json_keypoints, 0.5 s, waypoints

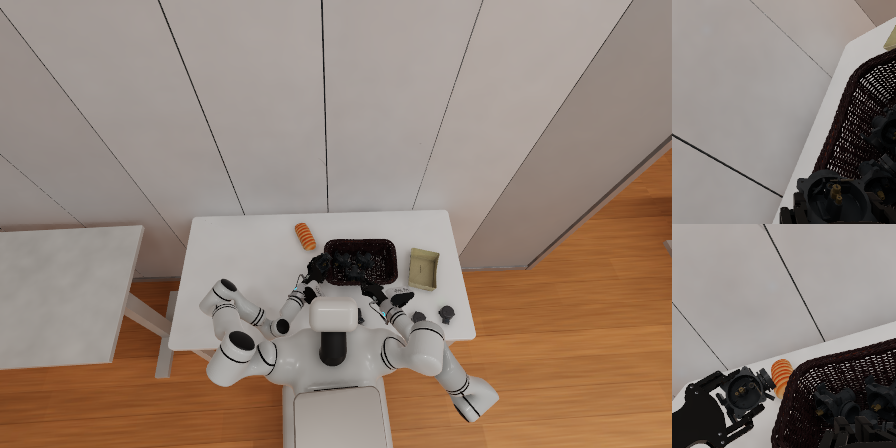R 316 -137 170, 81 43 -39, 24 -86 -45, 12. L 392 19 172, 82 -45 -34, -53 -40 -75, 54. Camera -190 -2 1444, 51 -3 -86, -5 -100 0
{"right": {"points": [218.5, -189.2, 217.1, 312.2, -123.9, 177.1, 319.7, -151.1, 162.7]}, "left": {"points": [293.4, 73.6, 213.2, 372.6, 4.5, 144.4, 411.8, 34.0, 199.7]}}

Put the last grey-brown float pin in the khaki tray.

{"right": {"points": [291.9, -97.9, 263.0, 356.0, -24.0, 191.7, 374.7, -48.7, 189.7]}, "left": {"points": [293.3, 72.9, 211.4, 384.6, 13.1, 159.0, 401.3, 25.1, 184.5]}}
